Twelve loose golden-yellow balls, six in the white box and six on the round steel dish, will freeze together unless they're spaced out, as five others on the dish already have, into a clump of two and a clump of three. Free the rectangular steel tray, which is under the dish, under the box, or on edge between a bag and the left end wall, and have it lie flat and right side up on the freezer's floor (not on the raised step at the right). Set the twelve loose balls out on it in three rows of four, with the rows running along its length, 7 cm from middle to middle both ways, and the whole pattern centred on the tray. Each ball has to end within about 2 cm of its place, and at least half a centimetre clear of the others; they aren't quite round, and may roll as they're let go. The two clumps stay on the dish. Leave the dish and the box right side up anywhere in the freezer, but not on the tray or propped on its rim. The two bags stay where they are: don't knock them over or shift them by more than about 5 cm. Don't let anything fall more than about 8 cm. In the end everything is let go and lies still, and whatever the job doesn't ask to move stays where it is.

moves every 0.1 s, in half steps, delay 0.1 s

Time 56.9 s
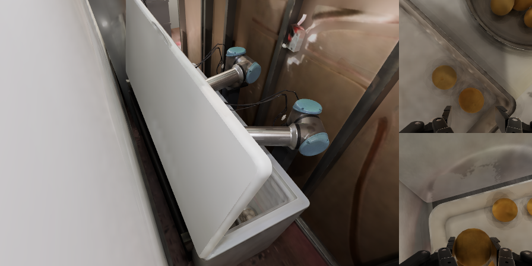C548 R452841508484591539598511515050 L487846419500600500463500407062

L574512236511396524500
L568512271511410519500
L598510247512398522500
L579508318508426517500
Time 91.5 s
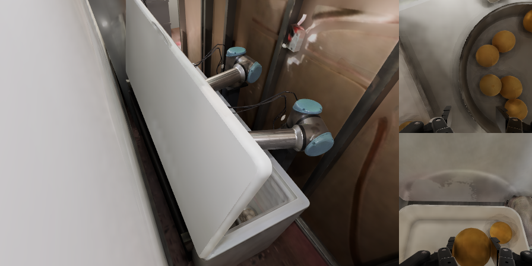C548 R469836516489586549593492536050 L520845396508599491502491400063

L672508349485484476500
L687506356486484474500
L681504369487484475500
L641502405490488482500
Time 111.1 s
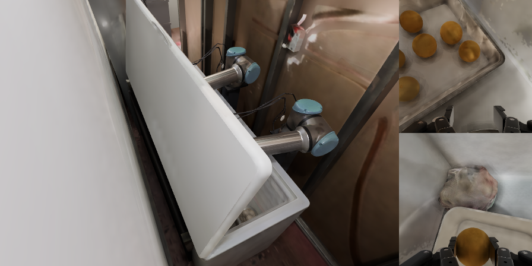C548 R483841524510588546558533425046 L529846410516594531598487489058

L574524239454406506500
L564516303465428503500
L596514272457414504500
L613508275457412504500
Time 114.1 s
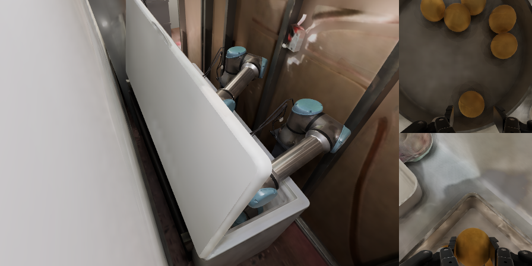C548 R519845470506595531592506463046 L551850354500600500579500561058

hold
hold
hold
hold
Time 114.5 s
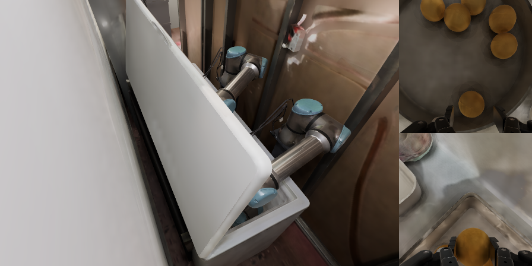C548 R519845470506595531593506463046 L551850354500600500579500561058

R500510504
R500520507
R501530510 L500510500500500500505
R505538515 L500522500500500500505
R505542518 L500532500500500500505
R505544518 L503542502500500500505
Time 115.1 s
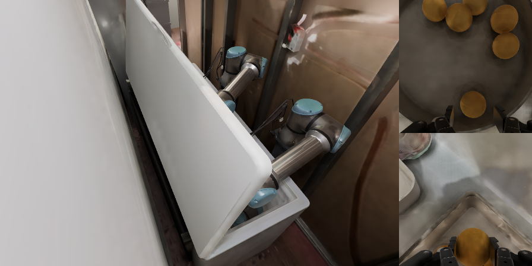C548 R519847470506595531593506463046 L550851353500600500579500561060

R504544519 L506546502
R504544519 L506548502
R504544519 L505546503
R504544519 L505546503
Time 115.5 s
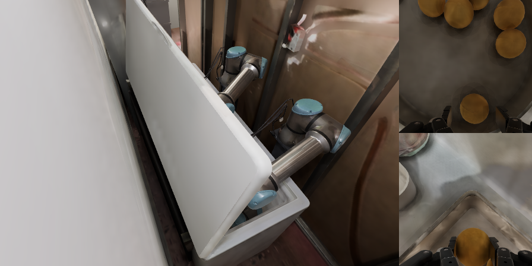C548 R519852472506595531593506463046 L550856353500600500579500561063

R505542518 L505540503
R504540517 L505536503
R505536515 L505528503
R503532514 L505518503
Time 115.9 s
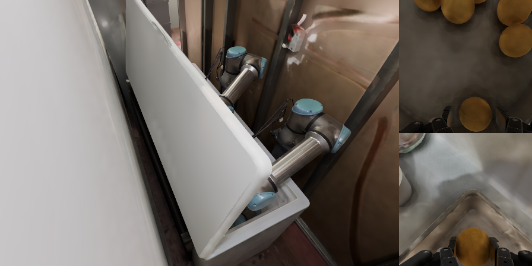C548 R520857473506595531593506463046 L550860353500600500579501561063

R504524512500500500517 L503510502501500498460
R502516511500500500517 L503506502501500498460
R502510508500500500517 L505502503501500498460
R503506507500500500517 L505500503
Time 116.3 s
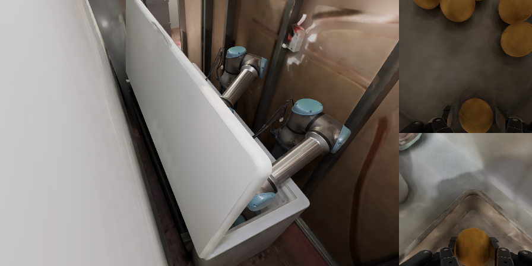C548 R520860474506595531593506463046 L550862353500600500579500561056

R501504506500500500517 L503498502500500500460
R501504506 L503498502500500500460
R500488500 L503480502500500500460
R500472493 L502462501500500500460
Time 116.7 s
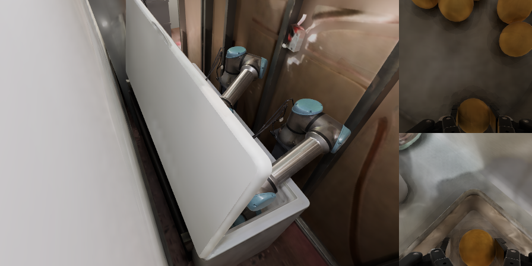C548 R520860475506595530593506463063 L551862354500600500579500561044

R500448486 L500438500
R495426475 L498420499
R496424473 L498420499
R495430475 L498426499
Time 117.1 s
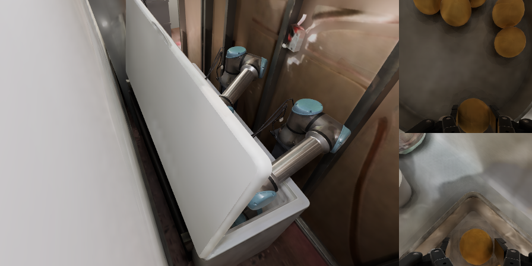C548 R520856474506595531593506463063 L551856354500600500579500561044

R496448481 L498446499
R497466486 L498466499
R498480492 L498480499
R500488493 L498490499
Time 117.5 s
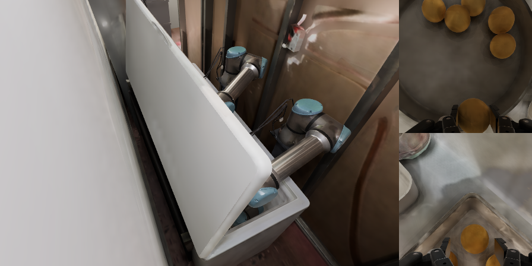C548 R519849472506595531593506463063 L551849354500600500579500561044

R499492494 L498494499
R499496494
R499498497
hold
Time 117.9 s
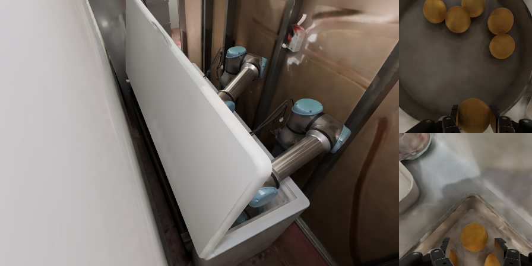C548 R519848471506595531593506463063 L551848354500600500579500561044

hold
R481502500497502501500
R431502504492504502500
R357502513484508506500
R276502535476512511500
R211498567471516515500
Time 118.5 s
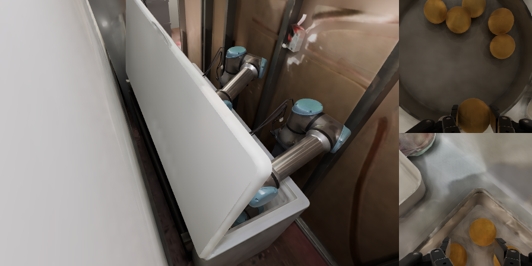C548 R512848471505596527592506461063 L551847354500600500579500561044

R259500565477514514500
R241496598478514517500
R314496580484510514500
R300492605486510517500
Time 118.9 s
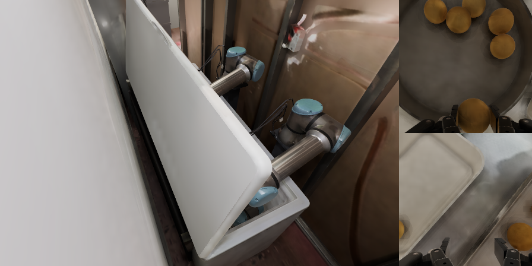C548 R481847478501599517589507455063 L551847354500600500579500561044

R309490618488510519500
R335492610492508516500
R381494586494506513500
R427498558497504508500
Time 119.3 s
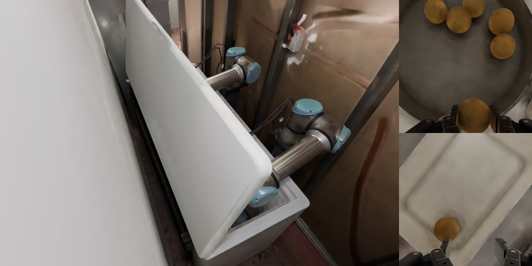C548 R458846490494599511587510451063 L550847354500600500579500561044

R464502534
R485504519
R495504511
R500504507
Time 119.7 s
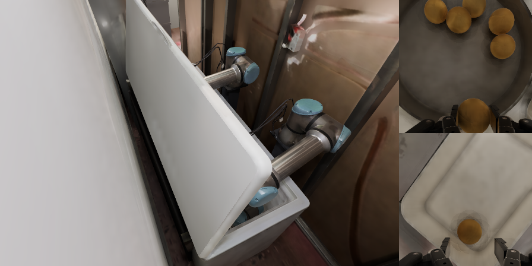C548 R451845495492599510586512450063 L550847354500600500579500561044

R501504506
R502504504
hold
hold
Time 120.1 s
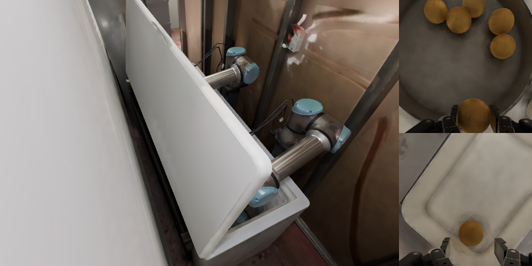C548 R451846496492599511586512450063 L550847354500600500579500561044

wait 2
L491500511502504501490
L464500538504514500490
L426500583507528500490
L386498638511546498490
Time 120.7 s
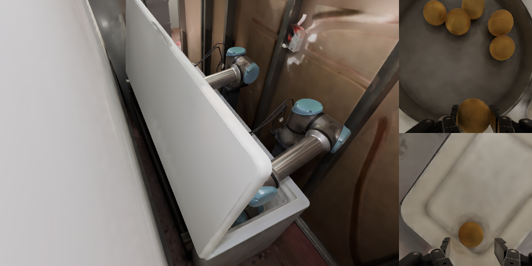C548 R451846496492599511586512450063 L549848355500600500580500560044

L355496694515562498490
L378494664513552499490
L372492701515560498490
L379490734517566496490
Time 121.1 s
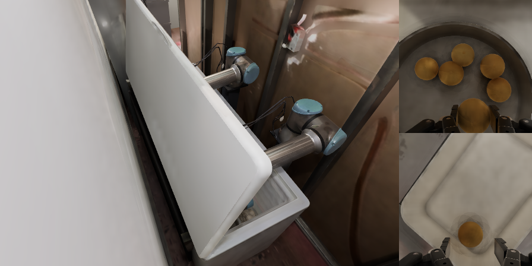C548 R451846496492599511586512450063 L535848374502600506591496542044

L405492693514554497490
L412490724514562497490
L428490736513564494490
L442488747513564494490
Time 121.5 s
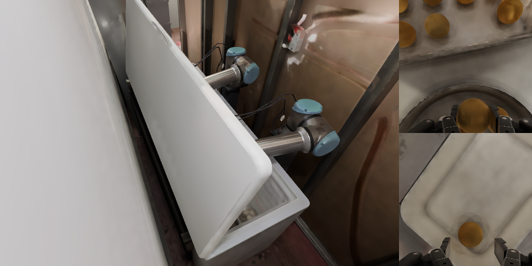C548 R451846496492599511586512450063 L523847399506599511598492518044

L457488731513560494490
L471490686510548495490
L484492625507532497490
L489494576504518498490
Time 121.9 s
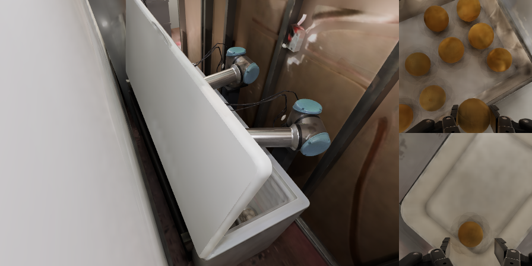C548 R451846496492599511586512450063 L518846426512598514599489493044

L491494540503510499490
L492494521
L494496510
L494496506
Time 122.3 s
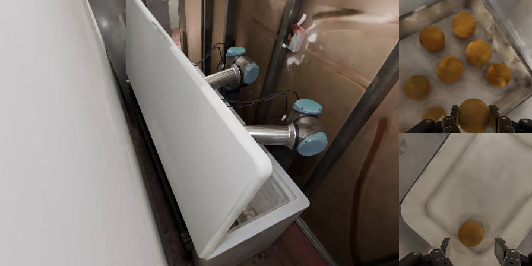C548 R451846496492599511586512450063 L518846432513598515598489487044

L493496503
L494498501
L496498500
hold
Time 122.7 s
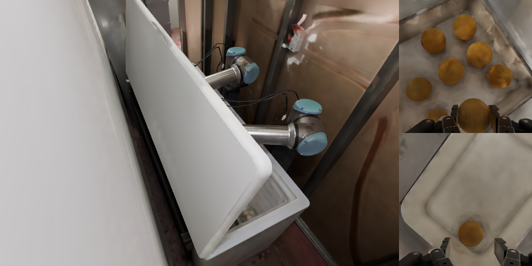C548 R451846496492599511586512450063 L517846433513598515598489486044

hold
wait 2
R500510500500500500495
R499522502500500500495
R498532503500500500495 L503512502
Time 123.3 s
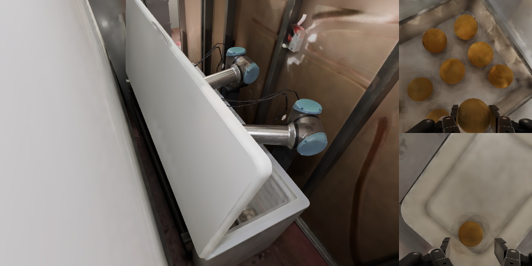C548 R451846496492599511586512450063 L517845433513598515598489486044

R501542506 L505524503
R502546508 L507534507
R502548508 L512544508
R502548508 L511546509
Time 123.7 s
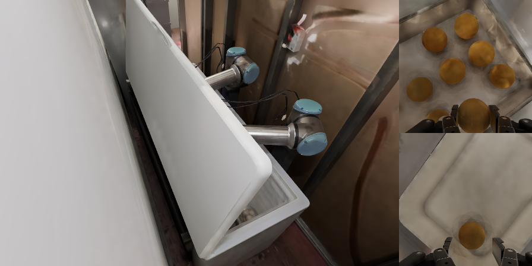C548 R450850496492599511586513450058 L517847433513598515598489486044

R502550508 L511548509
R502548508 L511548509
R503546507 L511548509
R503542507 L509548508
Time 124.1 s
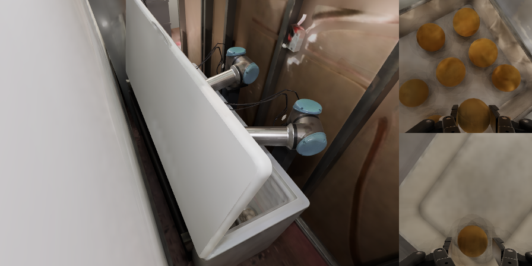C548 R450855497492599511586513450058 L517853434513598515598489486044

R503536507 L509546508
R504528505 L510542506
R502518504 L510538506
R503510502501500498460 L508528505500500500514
